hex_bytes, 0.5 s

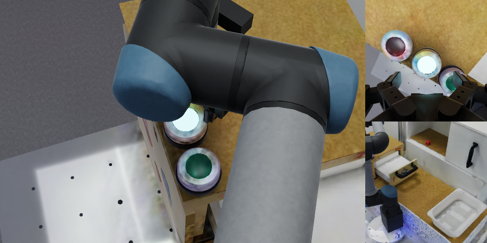R 3 677 391, 0 100 -1, 77 0 -64, 85. Camera 996, 0 89 46, 100 0 0

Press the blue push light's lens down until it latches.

8008027E480080080000E
